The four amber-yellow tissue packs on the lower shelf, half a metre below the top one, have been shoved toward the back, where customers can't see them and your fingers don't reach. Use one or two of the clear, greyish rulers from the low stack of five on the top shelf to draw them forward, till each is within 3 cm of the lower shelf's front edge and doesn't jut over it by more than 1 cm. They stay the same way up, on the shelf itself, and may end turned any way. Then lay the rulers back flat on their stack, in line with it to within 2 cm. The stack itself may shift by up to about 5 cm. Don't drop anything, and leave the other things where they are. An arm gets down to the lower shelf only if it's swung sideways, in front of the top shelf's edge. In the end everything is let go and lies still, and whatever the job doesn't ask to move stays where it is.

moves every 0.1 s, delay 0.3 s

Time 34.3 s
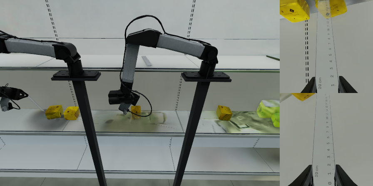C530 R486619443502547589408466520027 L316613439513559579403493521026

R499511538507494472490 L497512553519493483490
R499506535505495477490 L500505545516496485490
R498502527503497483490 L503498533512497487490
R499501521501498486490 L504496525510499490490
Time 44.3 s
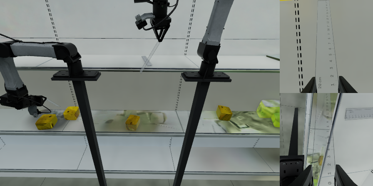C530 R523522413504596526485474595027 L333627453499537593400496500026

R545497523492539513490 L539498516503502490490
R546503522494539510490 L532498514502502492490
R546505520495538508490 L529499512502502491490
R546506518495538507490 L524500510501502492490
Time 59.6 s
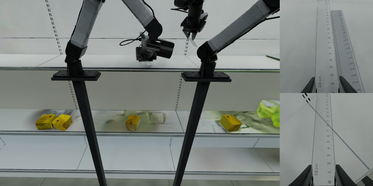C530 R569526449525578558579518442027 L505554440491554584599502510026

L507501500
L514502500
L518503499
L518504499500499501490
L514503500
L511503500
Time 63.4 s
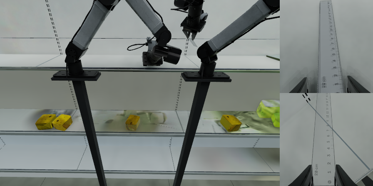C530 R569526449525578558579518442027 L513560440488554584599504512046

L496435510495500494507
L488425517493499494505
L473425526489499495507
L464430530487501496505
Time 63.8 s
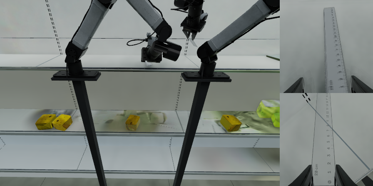C530 R569526449525578558579518442027 L511553439486554583599508511055

L455440530485503499508
L448451528485505503506
R492504500501496499490 L452465522486506504500
R484509499502492497490 L457473517487507504500
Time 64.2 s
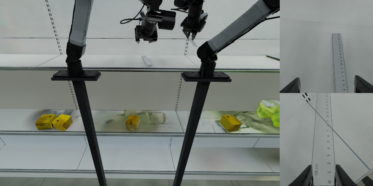C530 R569526449525578558579518442027 L503529448488563577599501514064

R472516497504485494490 L468482510490507504500
R466520496506481492490 L476487506492506503500
R459523494510477490490 L486494502495505502500
R456524492512475489490 L491497500497503502500
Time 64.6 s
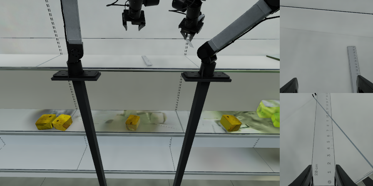C530 R564529449520577560584518449027 L488516457489572568599503513068

R455523491515475487490 L494497499498502501500
R455521492518475487490 L495496500
R458519493519477487490 L495496500
R462518493519478486490 L495496500
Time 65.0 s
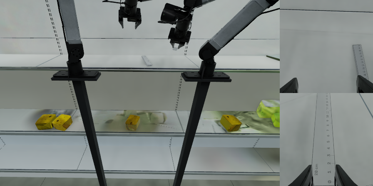C530 R547539445505571570597513480027 L485514458490575565599506508068

R472515497516484487490 L496495500
R481513501513489488490 L497497500
R491508505510494491490 L498499500
R496505505507496493490
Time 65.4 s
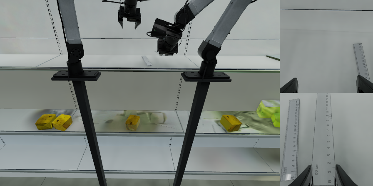C530 R529548441489560579599506509027 L484514458490576564600506507068

R501502505505498494490
R502499504504499496490
R503498503503500497490
R503498503503501498490
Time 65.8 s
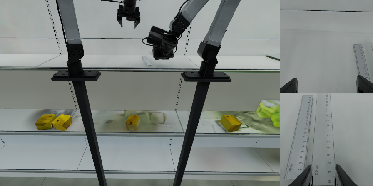C530 R525552441486555583599499517027 L484513458491576564600506507068

R502497503503501498490
R502497503503501498490
R502497503
R501498502
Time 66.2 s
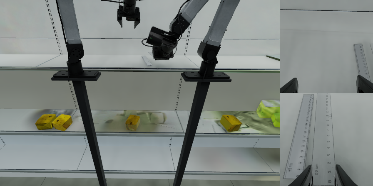C530 R525552441486554583598498518027 L484514458491576564600506507068

hold
hold
hold
hold
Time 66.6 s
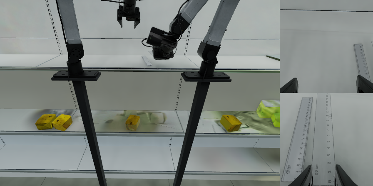C530 R525551442487552584598496517027 L484514458491576564600506507068

R491502500
R483504500
R471504499500501502490
R462500499500502505490
R464499499500502506490
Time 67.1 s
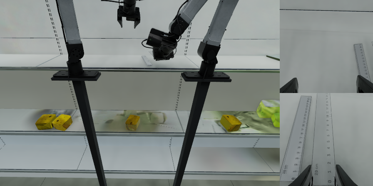C530 R525553442489553584598493517027 L484514458491576564600506507068

R470499499500502507490
R480500499500501507490
R486501499500501507490
R490502499500501506490
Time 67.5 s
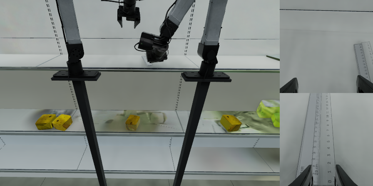C530 R517555442491553584598490516027 L484514458491576564600506507068

R492505498500501505490
R492505498500501504490
R494505498500500504490
R493502499500500505490
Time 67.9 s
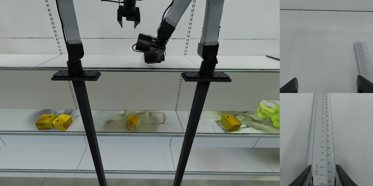C530 R515557442491552585598492516027 L484514458491576564600506507068

R495501499500500504490
R498502499
R499502498
R499501498
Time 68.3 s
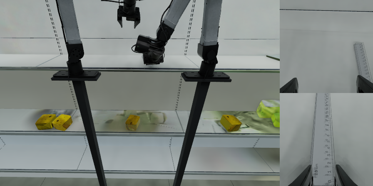C530 R513558442490552585599494516027 L484514458491576564600506507068

R499501498
R498501498
R498501498
hold
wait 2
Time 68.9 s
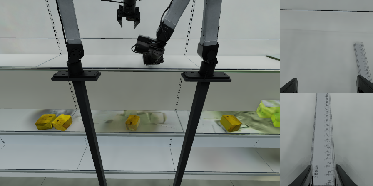C530 R513558442490552585599494516027 L484514458491576564600506507068

hold
R501501500500500500514
R501501500500500500511
R501501500500500500506
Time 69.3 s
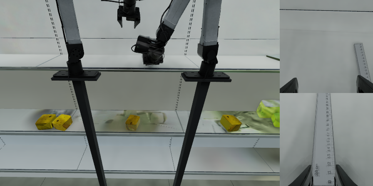C530 R513558442489552585599495516027 L484514458491576564600506507068

hold
hold
hold
R500497500500500500509
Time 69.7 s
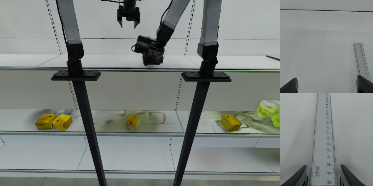C530 R513558442489552585599496516037 L484514458491576564600506507068

R499494500500500500509
R499488500500500500511
R499482500500500500507
R500472498500500503510
R501464497500500506507
R505455495500500507510
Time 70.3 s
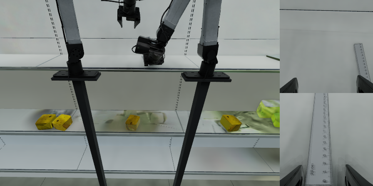C530 R515559442491552585598492516050 L484514458491576564600506507068

R510451493500501507507
R508452493500501508507
R505455494500501510500
R501465496500501510500
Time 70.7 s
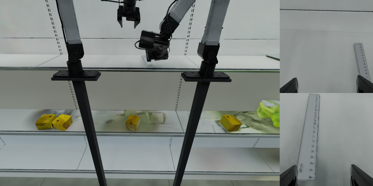C530 R520551440492553585598488516063 L484514458491576564600506507068

R499472497500501509500
R496480498500501507500
R494484499500501506500
R493486500500500506500
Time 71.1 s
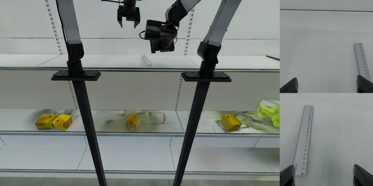C530 R525541438491553585598491516068 L484514458491576564600506507068

R493486500500500505500
R494487500500500505500
R494487500500500504500
R495489500500500504500
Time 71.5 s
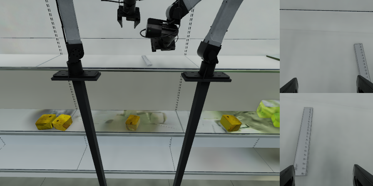C530 R525539438491552585598492515068 L484514458491576564600506507068

R497494500
R499497500
hold
hold
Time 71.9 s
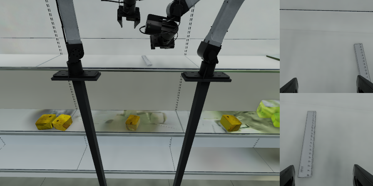C530 R524536438489552585599496515068 L484514458491576564600506507068

hold
hold
hold
hold
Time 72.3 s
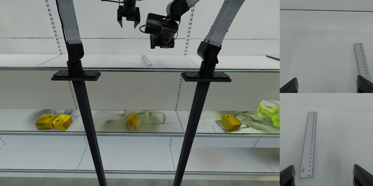C530 R523536438489552585599496515068 L484514458491576564600506507068

hold
hold
hold
hold
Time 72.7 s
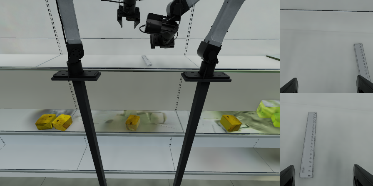C530 R523536438489552585599497515068 L484514458491576564600506507068

hold
hold
hold
hold
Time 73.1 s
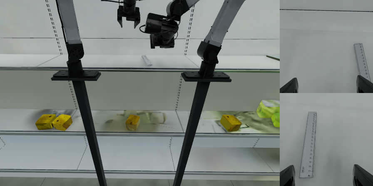C530 R523536438489552585599497515068 L484514458491576564600506507068

hold
hold
hold
hold
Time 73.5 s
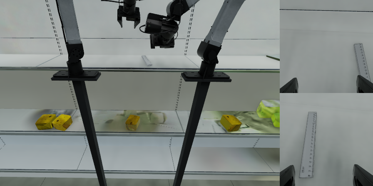C530 R523536438489552585599497515068 L484514458491576564600506507068

done
